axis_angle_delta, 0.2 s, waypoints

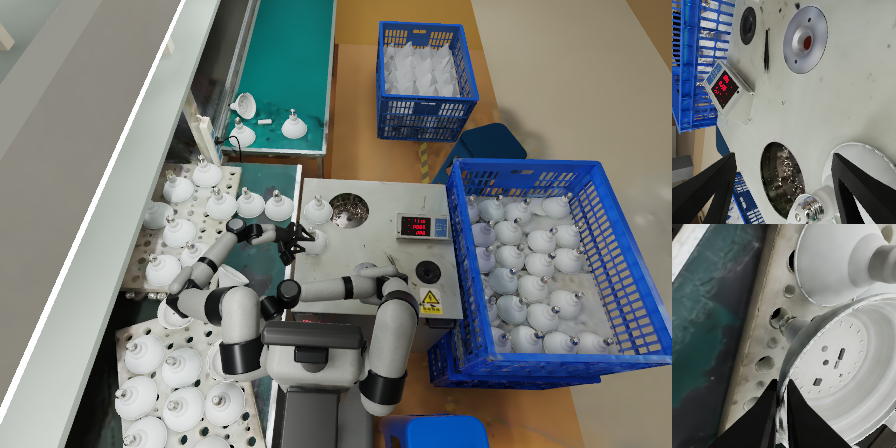R 62 214 227, -30 33 -90, -60 66 45, 6. L 436 72 183, 6 -81 -58, -30 54 -79, 60. Camera -165 -33 1354, 51 1 -86, 5 -100 2

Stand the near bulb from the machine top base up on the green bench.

right position: 0.0 0.0 0.0; rotation: -0.79 0.57 0.23 0.1; gripper: 0.0
left position: 3.4 -2.2 -2.9; rotation: 0.95 -0.20 -0.23 25.7; gripper: 6.0
